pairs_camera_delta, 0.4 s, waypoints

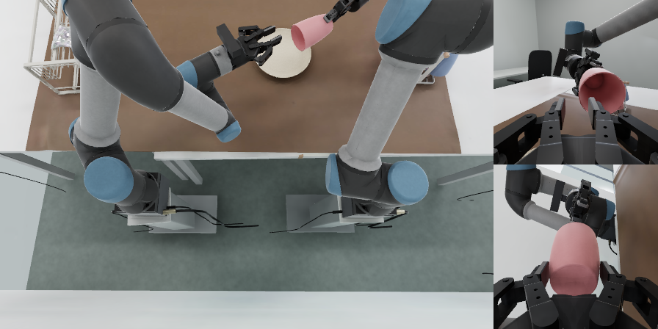R 230 -422 835, -74 66 -9, -14 -2 99, 60. L 76 -380 824, 87 -48 13, 49 84 -23, 29. Camera 973, 0 -26 -97

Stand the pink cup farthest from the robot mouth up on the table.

R: position x=-10 y=+1 z=+1 rotation rx=-1.0 ry=-2.1 rz=+0.0 grip=-40 | L: position x=+1 y=+0 z=+0 rotation rx=+0.1 ry=+0.3 rz=-0.2
